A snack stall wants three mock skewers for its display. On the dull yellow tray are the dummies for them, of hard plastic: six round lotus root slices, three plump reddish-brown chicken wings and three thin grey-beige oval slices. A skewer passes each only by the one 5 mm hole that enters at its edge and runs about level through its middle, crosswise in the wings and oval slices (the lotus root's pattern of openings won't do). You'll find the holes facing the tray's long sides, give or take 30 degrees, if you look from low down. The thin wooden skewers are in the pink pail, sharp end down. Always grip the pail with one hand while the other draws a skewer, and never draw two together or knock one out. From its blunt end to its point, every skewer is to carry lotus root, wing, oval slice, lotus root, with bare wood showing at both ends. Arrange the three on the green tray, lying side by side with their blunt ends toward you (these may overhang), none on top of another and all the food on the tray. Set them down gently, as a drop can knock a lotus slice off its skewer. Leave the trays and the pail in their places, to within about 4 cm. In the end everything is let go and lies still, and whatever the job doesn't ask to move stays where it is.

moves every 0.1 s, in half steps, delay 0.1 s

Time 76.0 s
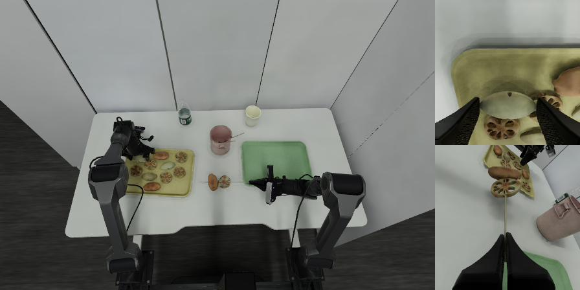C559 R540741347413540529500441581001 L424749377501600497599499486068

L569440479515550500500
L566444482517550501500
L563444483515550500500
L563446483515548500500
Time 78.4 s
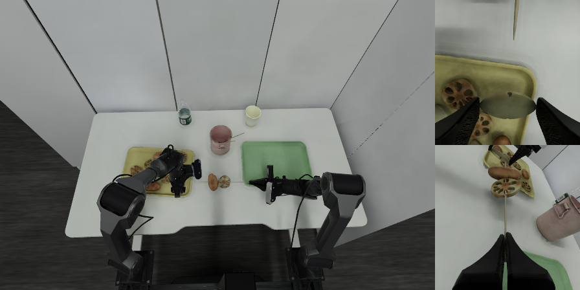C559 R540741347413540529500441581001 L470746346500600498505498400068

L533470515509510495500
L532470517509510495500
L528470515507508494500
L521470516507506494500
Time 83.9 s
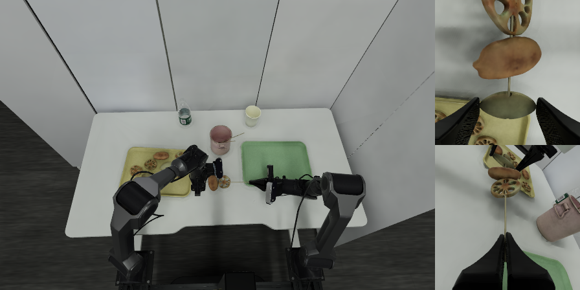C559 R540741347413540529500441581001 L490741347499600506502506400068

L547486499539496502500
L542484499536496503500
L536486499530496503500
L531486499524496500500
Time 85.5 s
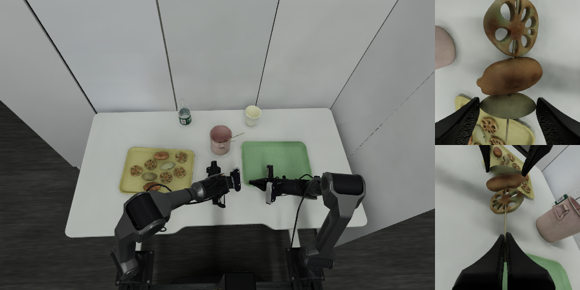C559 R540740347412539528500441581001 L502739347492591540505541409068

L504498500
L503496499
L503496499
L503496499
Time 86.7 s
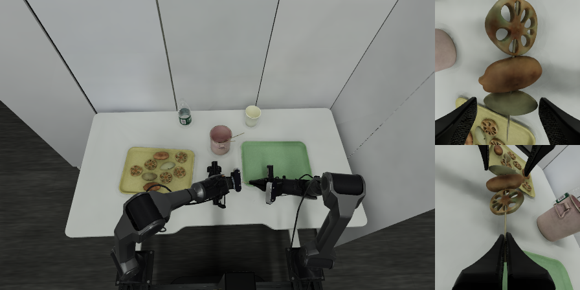C559 R540741347414541529499441581001 L503738347494591541504541409082

R496492500 L497504501
R496492500 L497504501
R496492500 L497504501
R497492501 L468484492490500502500
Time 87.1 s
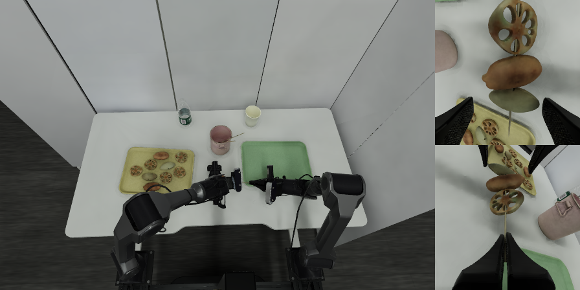C559 R540741347413541529499441581001 L504738347494591541504541409082

R497494501 L439464485482500501500
L420458483470496499500
L410464485461490500500
L414478491463478499500
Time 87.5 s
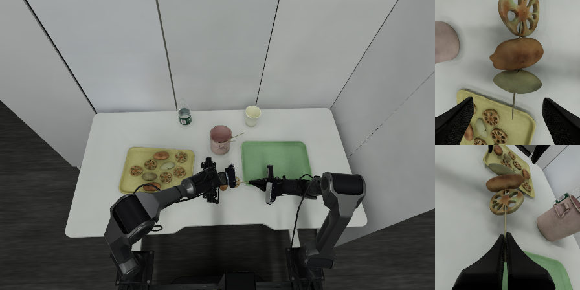C559 R540741347413540529500441581001 L495731346496595530507531405082

L422482502474468495500
L432488513484458493500
L442492522489456491500
L452498529491454491500
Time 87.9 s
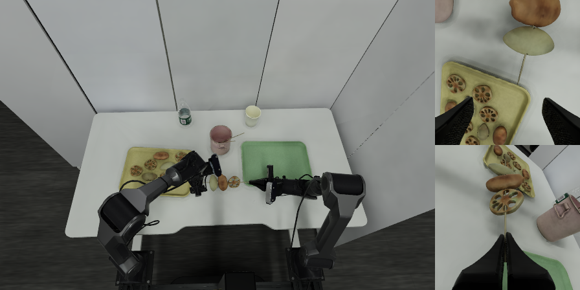C559 R540741347413540529500441581001 L483729348494598518527519406082

L457500535492452490500
L463508542493450490500
L468520545491450491500
L472528551491450491500
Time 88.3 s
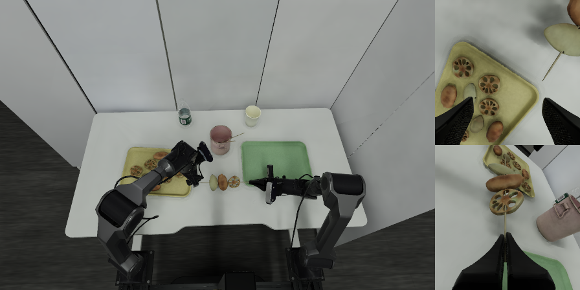C559 R540741348413540529500441581001 L477729356496599516551516415082

L472532556491452491500
L475534559493452490500
L476538562493452490500
L477540564493450490500
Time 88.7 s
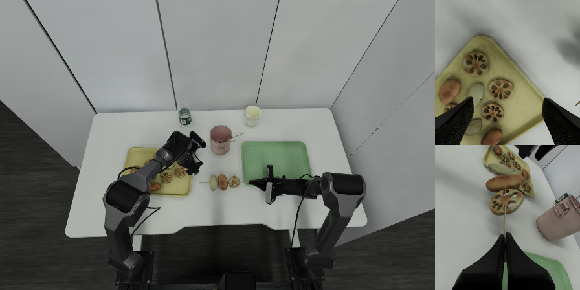C559 R540741348413540529500441581001 L473734366497599513572511431082

L476542562493452492500
L482532540492466494500
L485528533492470494500
L487526529492472494500
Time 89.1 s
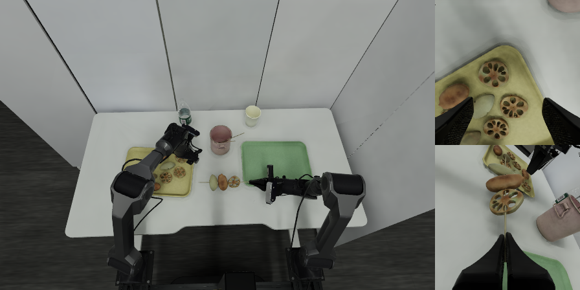C559 R540741348413540529500441581001 L470739376499599512585507448082

L486526531492470494500
L486524520494476495500
L486520516494480495500
L487516514494482495500
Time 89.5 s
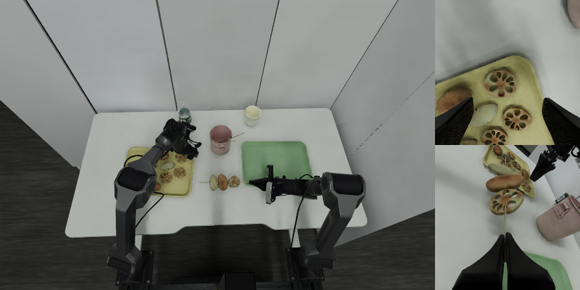C559 R540741348413540529500441581001 L468742380500599510591504459082

L490514513493484497500
L489514510493484497500
L490514508493484497500
L490514508493484497500
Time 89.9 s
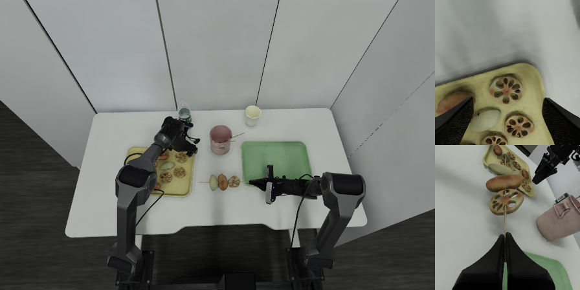C559 R540741348413540529500441581001 L467743383501600509594502466082

L490514507493486497500
L493512501493490497500
L495510498495494498500
L495508496494496499500
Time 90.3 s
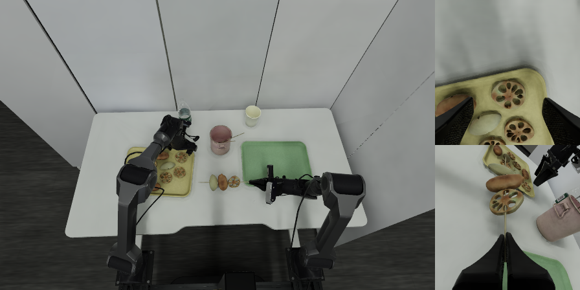C559 R540741348413540529500441581001 L466744385502600509596501471082

L496508494494498499500
L498508495
L498508495
L497506497
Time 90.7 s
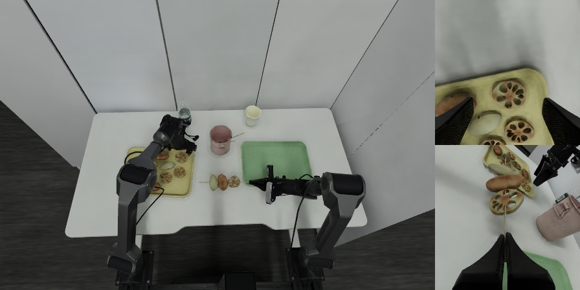C559 R540741348413540529500441581001 L466744385502600507596500472082

L497504497
hold
hold
hold
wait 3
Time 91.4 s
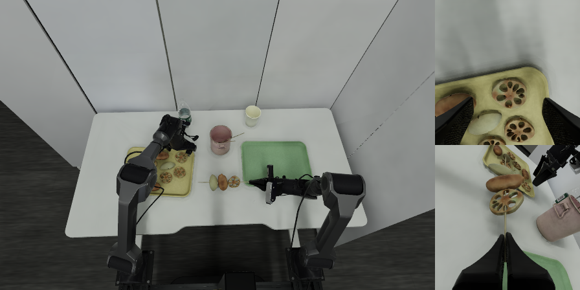C559 R540741348413540529500441581001 L466745385502600506596499472082

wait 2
L500516496495500502495
L501530494492500503495
L501536494489502504495
L502532496492502503495
L503522499495502502495
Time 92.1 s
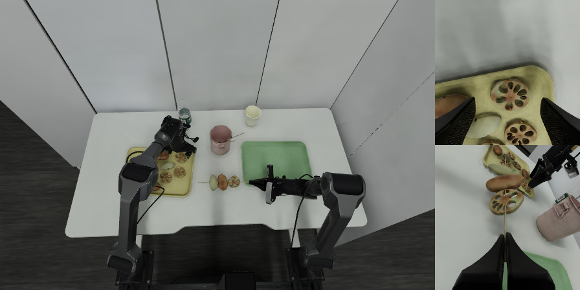C559 R540741348413540529500441581001 L465750383501600500596499472076

L504518502497502501495
L503510503499502502495
L503510503
L503510503500502500500
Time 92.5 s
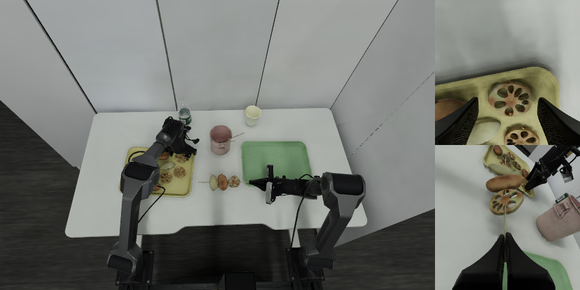C559 R540741348413540529500441581001 L465753383500600498596499472070

L503514503499502502500
L503514503
L505508504
L504502506
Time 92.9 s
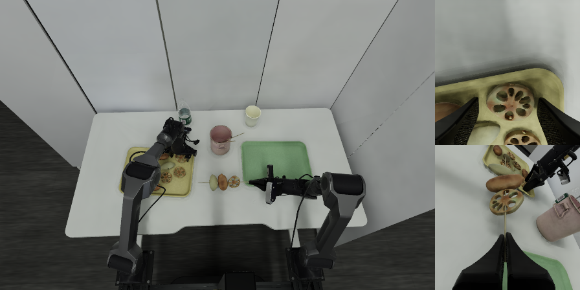C559 R540741348413540529500441581001 L465755382500600497596499472070

L504498506
L504498506
L504498506
L505498504
L503498503
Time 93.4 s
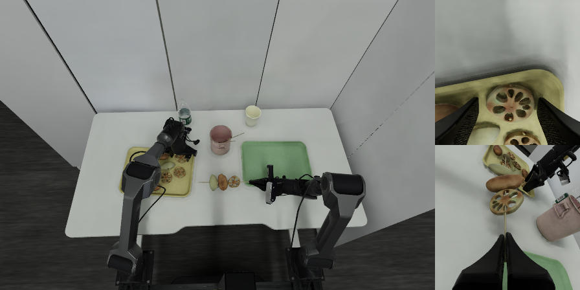C559 R540741348413540529500441581001 L466755383500600497596499472070

hold
hold
hold
hold
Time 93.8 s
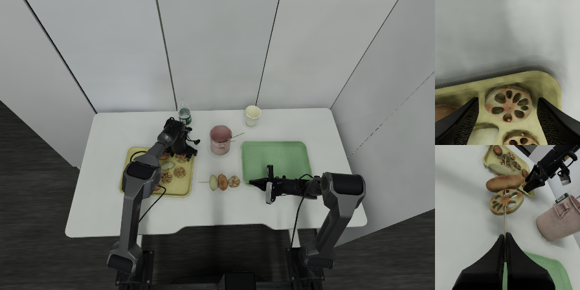C559 R540741348413540529500441581001 L466755383500600498596500472070

L500502500498500499495
L500500500498500499495
L501500498498500499495
L499500497500500500495
L499500497500500500495
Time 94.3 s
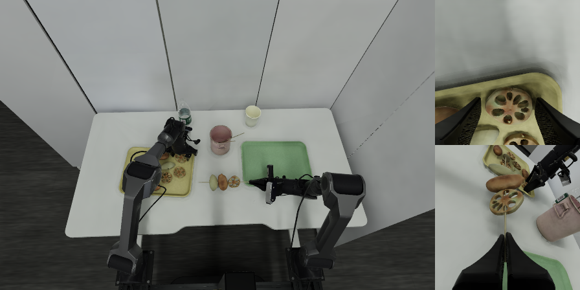C559 R540741348413540529500441581001 L466755383500600498596500472062

L499500497500500500495
L499500497498500499495
L499500497498500499495
L499500497500500500495
